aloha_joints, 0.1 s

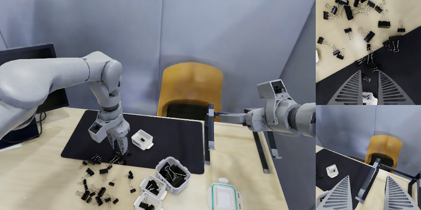R joints -49 -73 -14 -123 113 -64 -32, 595 -211 290, 70 32 -64, 42 -91 0, 88. L joints -20 21 130 -58 68 -65 9, 589 196 58, 6 -4 -100, 51 86 0, 39. Camera 20 12 800, 76 5 -65, 9 -100 3
[-0.344, 0.365, 2.275, -1.017, 1.187, -1.132, 0.157, 0.32, -0.849, -1.271, -0.241, -2.142, 1.964, -1.117, -0.560, 0.73]

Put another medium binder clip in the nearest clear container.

[-0.351, 0.354, 2.336, -1.029, 1.150, -1.097, 0.161, 0.33, -0.849, -1.271, -0.241, -2.142, 1.964, -1.117, -0.560, 0.75]
